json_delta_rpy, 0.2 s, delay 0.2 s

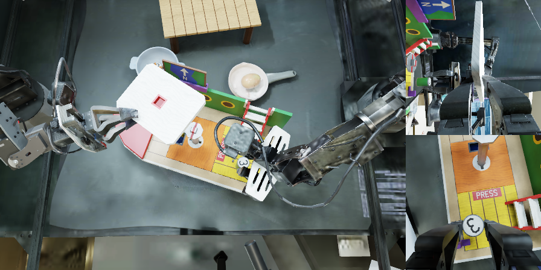R -167 -79 133, 19 39 -90, 89 -45 -1, 27. L -104 148 273, 36 -93 7, 6 10 99, 6. Camera -313 20 825, 30 -1 -95, 0 -100 1

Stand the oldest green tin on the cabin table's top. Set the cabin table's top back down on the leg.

{"right": {"grip": 0.25}, "left": {"position": {"x": -5.1, "y": -9.8, "z": -11.4}, "rotation": {"roll": 2.0, "pitch": 0.3, "yaw": 3.0}, "grip": 0.00}}
